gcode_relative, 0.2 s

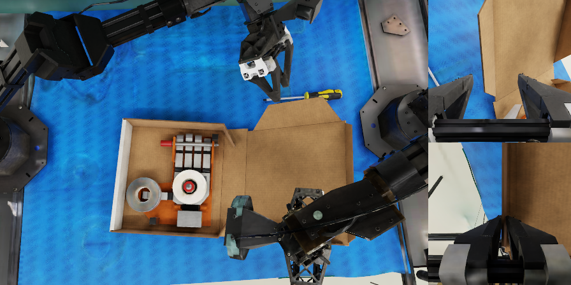R -230 -172 159, -14 -26 -95, 98 -18 -10, 3. L 63 -150 155, -70 -39 -59, -70 48 52, 49. Camera -170 -7 771, 20 -1 -98, -6 -100 0

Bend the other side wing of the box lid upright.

T1 G91 G1 X0.0 Y0.0 Z0.0 A0.0 B0.0 C0.0 S0.0
T2 G91 G1 X-9.3 Y-7.9 Z-21.5 A0.2 B0.1 C-0.2 S50.3
